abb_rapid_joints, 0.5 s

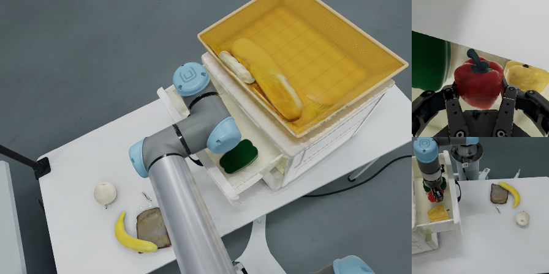R joints 119 -94 -102 -73 84 -114, 522 108 234, 6 -10 -99, 61 79 -4, 59. Camera 149 0 1053, 39 16 -91, 6 -99 -15
MoveAbsJ [119.1,-94.0,-102.2,-73.3,84.0,-113.6], vmax, fine, tool0;
g_MoveTo 58.9;

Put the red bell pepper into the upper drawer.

MoveAbsJ [118.5,-94.6,-105.4,-69.3,84.9,-109.2], vmax, fine, tool0;
g_MoveTo 18.2;
